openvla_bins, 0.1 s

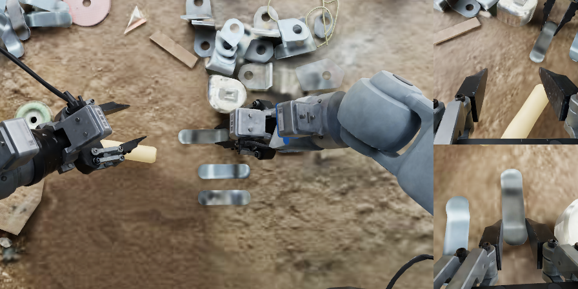R 6 -16 756, -65 7 75, -2 -100 7, 24. L -128 -32 672, 58 -27 77, 48 88 -5, 53. Camera 767, 1 -7 -100

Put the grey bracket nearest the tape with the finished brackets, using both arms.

128 128 119 128 128 125 0 128 128 128 128 128 128 133
